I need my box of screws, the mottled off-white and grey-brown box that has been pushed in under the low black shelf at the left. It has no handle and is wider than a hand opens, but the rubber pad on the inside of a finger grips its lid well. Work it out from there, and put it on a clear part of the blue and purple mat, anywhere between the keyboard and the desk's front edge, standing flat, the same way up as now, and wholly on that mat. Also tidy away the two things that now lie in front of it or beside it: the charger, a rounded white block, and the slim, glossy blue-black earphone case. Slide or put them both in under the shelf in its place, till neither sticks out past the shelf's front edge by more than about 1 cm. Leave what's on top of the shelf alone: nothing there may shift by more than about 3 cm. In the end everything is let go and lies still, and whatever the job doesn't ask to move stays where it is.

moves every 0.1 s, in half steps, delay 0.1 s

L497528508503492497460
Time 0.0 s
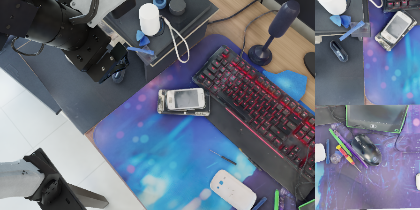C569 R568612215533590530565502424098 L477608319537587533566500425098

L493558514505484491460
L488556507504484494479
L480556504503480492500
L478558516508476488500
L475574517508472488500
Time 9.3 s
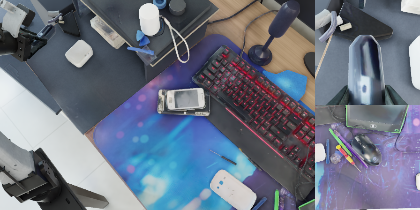C569 R568612215533590530565502424098 L415673368548567556581491442030

L472530522508520499490
L482524514507516497490
L490524508507512495490
L497524503504508494490
L500524500503506492490
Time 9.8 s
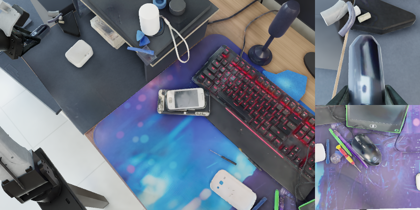C569 R568612215533590530565502424098 L409678372551567554575495434030

L500524500501504493490
L498522501503502492490
L499520503504502494490
L501520502501502493490
L502520499501502493490
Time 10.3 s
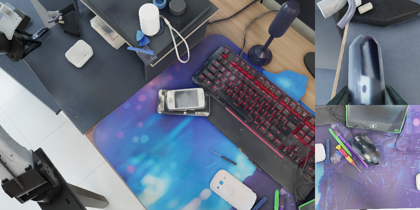C569 R568612215533590530565502424098 L408682372552567553574496433030

L502514499501502493490
L502508499501502493490
L502506499501502493490
L502506499501500493490
L504508498501500491490
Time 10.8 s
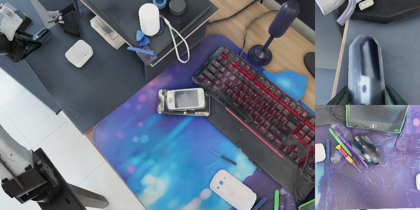C569 R568612215533590530565502424098 L408683372552567553573496432030

L506506498499500492490
L504504498
hold
hold
hold
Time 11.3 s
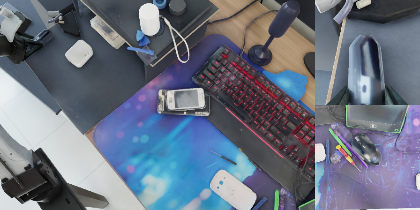C569 R568612215533590530565502424098 L408684372555565553573494432030

hold
hold
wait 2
L501502497500500500540
L501502497500500500540
L501502497500500500540
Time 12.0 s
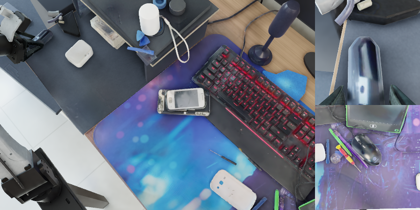C569 R568612215533590530565502424098 L408684372555564553573494432053

L499502498498500501516
L499502498498500501509
hold
hold
hold
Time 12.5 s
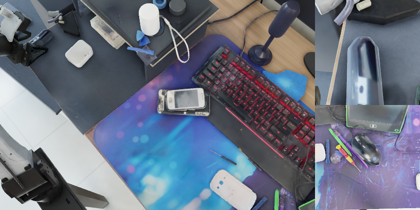C569 R568612215533590530565502424098 L408684372555564553573493432083

hold
L497484499
L494468496
L490444498
L487420499507500506500
L499410498511500511500
L514406496512500514500
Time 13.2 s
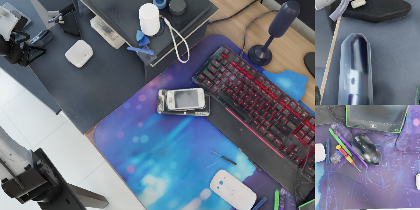C569 R568612215533590530565502424098 L408680369557566550573487433083

L542432482507496517500
L567464463497494514500
L576490460491494510500
L577496461489492511500
L571498462490488513500
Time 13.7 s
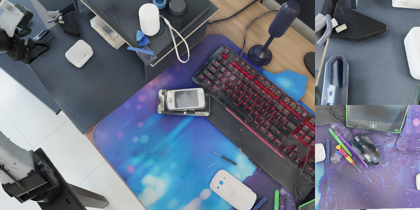C569 R568612215533590530565502424098 L416671365551568552575494434083

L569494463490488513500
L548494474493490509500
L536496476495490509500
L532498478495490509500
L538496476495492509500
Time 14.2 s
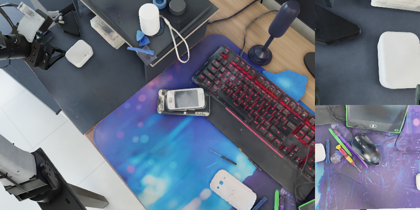C569 R568612215533590530565502424098 L427671360545573550578495437083

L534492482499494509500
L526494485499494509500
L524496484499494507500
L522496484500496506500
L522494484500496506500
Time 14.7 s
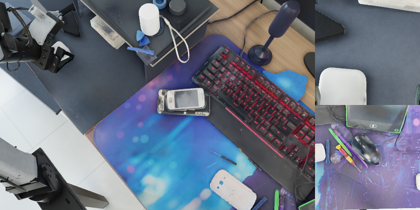C569 R568612215533590530565502424098 L432672358542576549580495440083

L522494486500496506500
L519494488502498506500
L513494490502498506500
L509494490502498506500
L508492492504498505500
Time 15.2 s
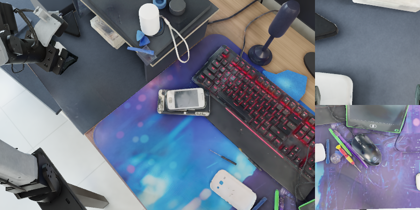C569 R568612215533590530565502424098 L434672357540577549580495441083

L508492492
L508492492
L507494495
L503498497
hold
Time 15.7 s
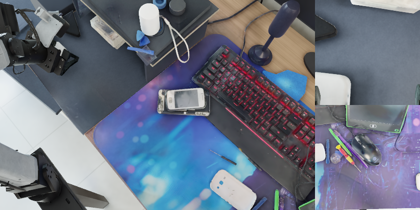C569 R568612215533590530565502424098 L435671356539577550581498441083

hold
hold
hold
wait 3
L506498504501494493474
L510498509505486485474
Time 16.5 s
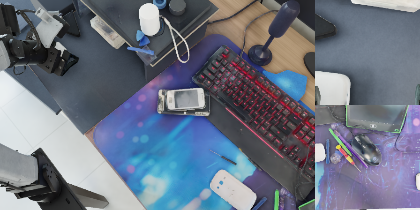C569 R568612215533590530565502424098 L435671356538577551581498442076

L516498513504476474488
L522500510503470466500
L526500511501468461500
L527500508499466457500
L527500508499466455500
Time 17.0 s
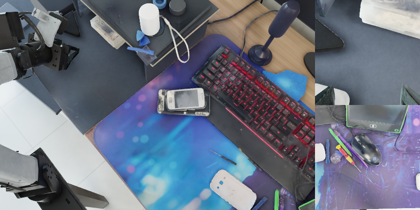C569 R568612215533590530565502424098 L437670360539567564589492454058

L526502506499464455500
L525506507496464454500
L521510509494464455500
L515516511493462457500
L512526512491460458500
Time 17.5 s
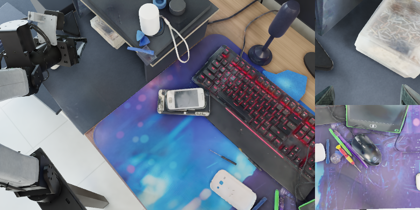C569 R568612215533590530565502424098 L443666364540549577591473470058

L508536510488460460500
L503538507487462464500
L499534507488466470500
L497532508488468472500
L498530510491470473500
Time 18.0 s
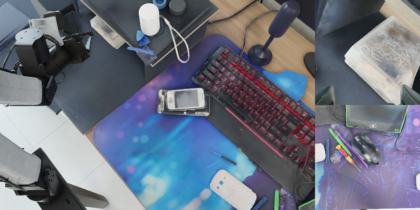C569 R568612215533590530565502424098 L448666366535538585587453485058

L498532510494470474500
L493534505490478482500
L487536501487484490500
L487528501490488496500
L489526500491492499500
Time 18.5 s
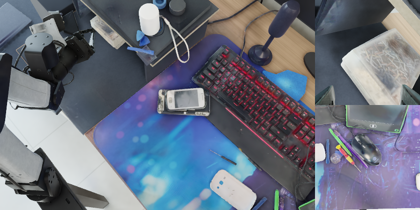C569 R568612215533590530565502424098 L449666368530534589581442495058

L491526499492494501500
L493526499492496501500
L496522500494498500500
L496514500
L498506501
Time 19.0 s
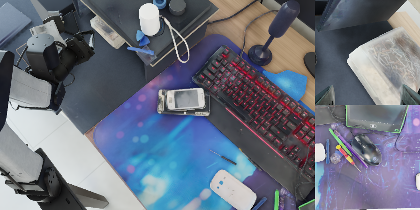C569 R568612215533590530565502424098 L448669368528536589581441499058

hold
hold
L505510528501496502500
L511518558503494501500
L514512566506494500500
L516496574511496500500
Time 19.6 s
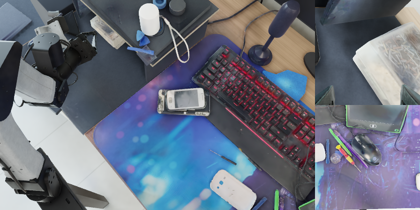C569 R568612215533590530565502424098 L449674371526539588582442502058

L515492578508496499500
L516494580508498499500
L516496576506498500500
L513508551
L509514531
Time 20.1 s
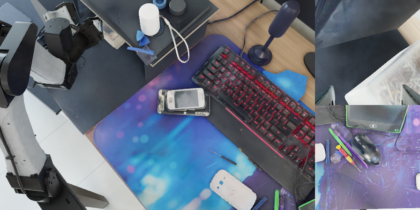C569 R568612215533590530565502424098 L451676385524537590581442502058

L507520517
L506530510
L505536496
L504544483
L502546462488506503500
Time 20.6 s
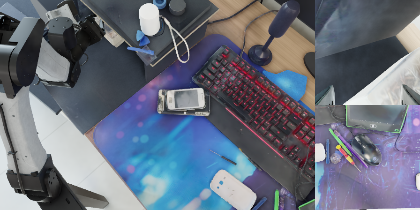C569 R568612215533590530565502424098 L451677389524531592581441499058

L500548444482508503500
L496546424469518504500
L495542409460526504500
L494540403456532503500
L493540401456536503500
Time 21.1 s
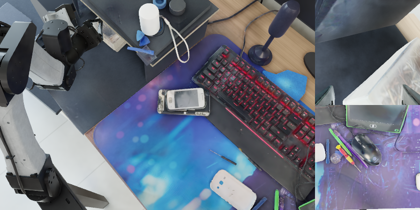C569 R568612215533590530565502424098 L450677382529539587580440500058

L494538398463532505500
L495538394472530505500
L497538393480524504500
L495538394483518505500
L498538392484514504500
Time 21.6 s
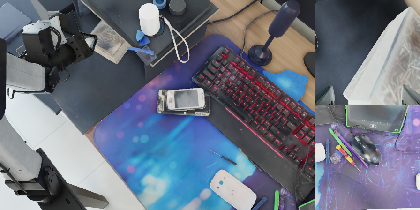C569 R568612215533590530565502424098 L448677367540552576580440498058

L500538392484512504500
L507538391484512504500
L514538392484512504500
L524538397484512504500
L534538399483512505500
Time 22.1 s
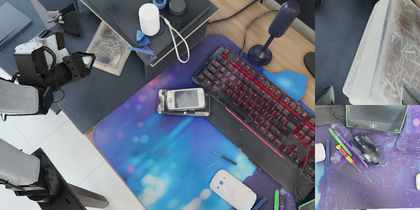C569 R568612215533590530565502424098 L448677352543553573580441496058

L543538406482510503500
L551536414482510503500
L544534428482508503500
L536532435482506503500
L517510452484504502500
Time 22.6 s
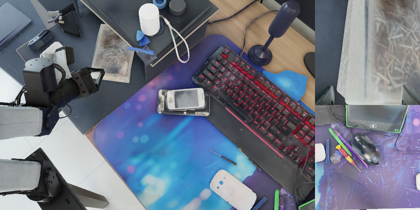C569 R568612215533590530565502424098 L456677341546555570580441494058

L501488467484504502500
L492468492493506503500
L490450522503508503500
L495452556517514499500
L502450582527518497500
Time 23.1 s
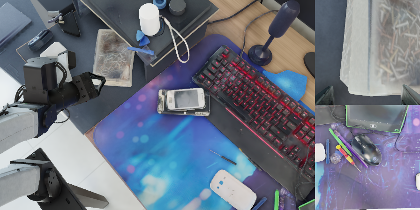C569 R568612215533590530565502424098 L456676336545564562581442501058

L507466579524520496500
L510476550516518498500
L510474544516516498500
L508470544518514497500
L505472548518514497500
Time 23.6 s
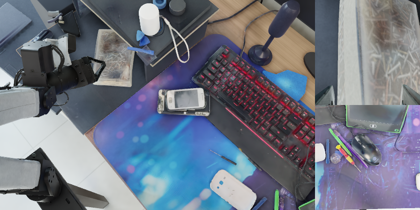C569 R568612215533590530565502424098 L456675347550559563580441491058

L506474541516512498500
L506474536516512498500
L505474533514510498500
L503474533514510498500
L503474533514510498500
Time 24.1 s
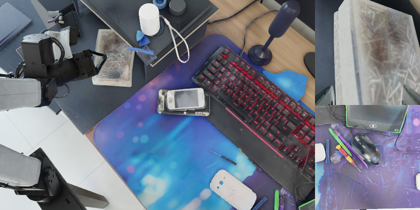C569 R568612215533590530565502424098 L457674352553556563580441485058

L503474533514510498500
L503474527514508496500
L502474521512508497500
L501476517510506498500
L500476515510506498500
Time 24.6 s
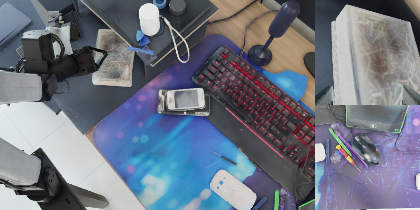C569 R568612215533590530565502424098 L457674355555554564579441482058

L500478515510506498500
L501478513510506498500
L502482510508504499500
L502488506506502500500
L500492504
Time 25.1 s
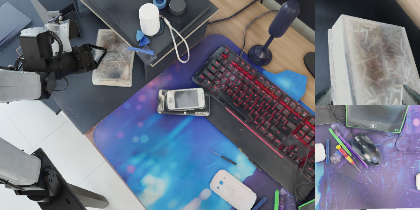C569 R568612215533590530565502424098 L457672357557552564578441479058

L500494504
L499496503
hold
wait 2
L495506530496492502504
L492512560492486501500
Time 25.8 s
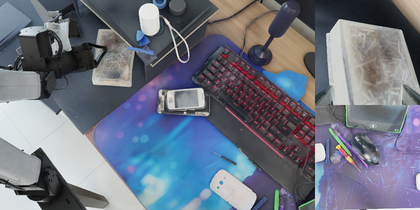C569 R568612215533590530565502424098 L457671358557551565578441478059

L491518567490482502500
L494526563488482503500
L496532562487484501500
L503536553489490500500
L506540536491494499500
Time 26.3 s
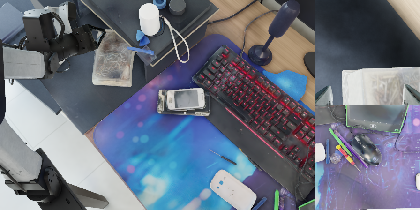C569 R568612215533590530565502424098 L455672372551552569580442484061

L509544516492496501500
L510546504494496500500
L507544495494498500500
L504544488494498500500
L495544472489496500500
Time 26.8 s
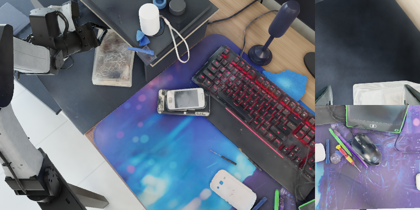C569 R568612215533590530565502424098 L455677377550551570580442485062

L486548456487492499500
L476548432480486500500
L462550414474480500500
L453548403470474500500
L448548402470470502500
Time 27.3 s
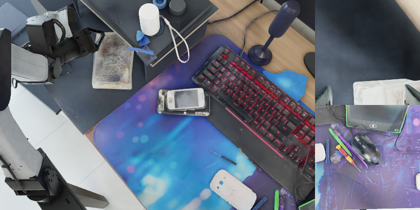C569 R568612215533590530565502424098 L452677372549550572579440487062

L445548404470468502500
L443546405468468502500
L441546405468466502500
L441544405471466503500
L446544412473468503500
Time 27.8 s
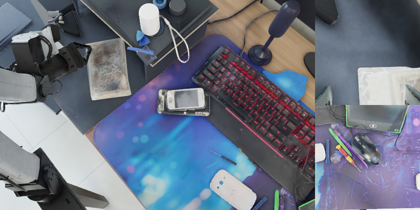C569 R568612215533590530565502424098 L444678358539556573579439505063

L451542419473470503500
L459534428475474502500
L466526434477476501500
L477496449479482502500
L488462466484486502500
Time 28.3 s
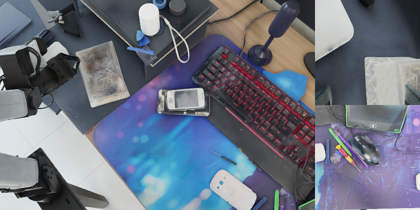C569 R568612215533590530565502424098 L437678348530563572577439520063

L496434491491492504500
L501410517500496506500
L516426534492506512500
L537454537478514516500
L542478539474518520500
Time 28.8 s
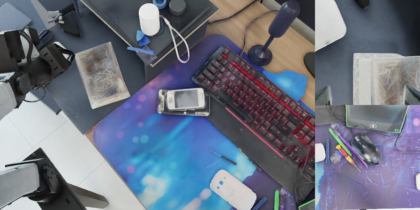C569 R568612215533590530565502424098 L438666347529571564578444528063

L535494533474518520500
L528500525478516520500
L517502515485510517500
L515502511488510514500
L514504507486508512500
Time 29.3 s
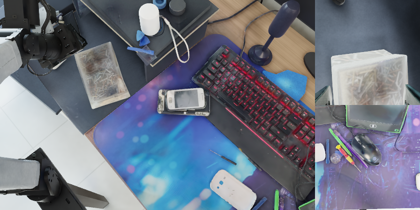C569 R568612215533590530565502424098 L445662353529582549585454526063

L515504509486508512500
L516504508488508512500
L516504506488508512500
L516506506488508512500
L514506507489508511500
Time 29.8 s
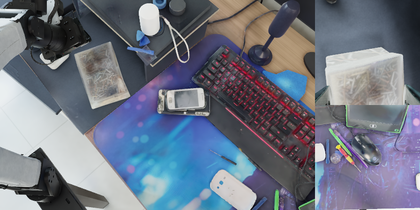C569 R568612215533590530565502424098 L447661355528587541588460525063

L510508502491506510500
L506508498495504509500
L504510494494502507500
L503510492494502507500
L504510494496502506500
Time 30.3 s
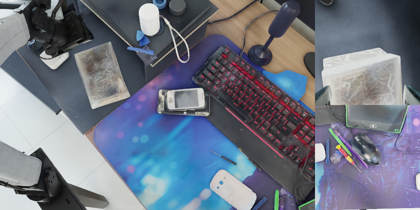C569 R568612215533590530565502424098 L448661357527588539589462524063

L504510494496502506500
L502508495495502504500
L500508496
hold
hold
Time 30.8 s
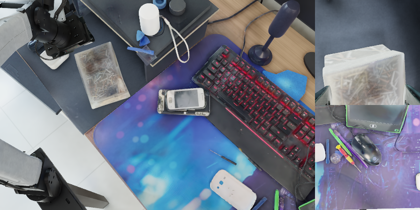C569 R568612215533590530565502424098 L449662356526590536590465524063

hold
hold
L500514522493504488500
L499530544481510475500
L499546555475514467500
L497550555475514461500
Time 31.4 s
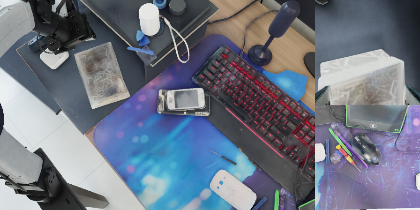C569 R568612215533590530565502424098 L449666361530591529590463524063

L506554541483510470500
L512560530492506482500
L521554509496502491500
L526546500500500494500
L526528474498498494500
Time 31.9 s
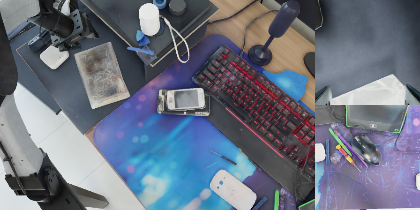C569 R568612215533590530565502424098 L449678369540589520587456524063

L527526445491494495500
L521516431491490495500
L516494435498486494500
L523486419497482493500
L535494401492482490500
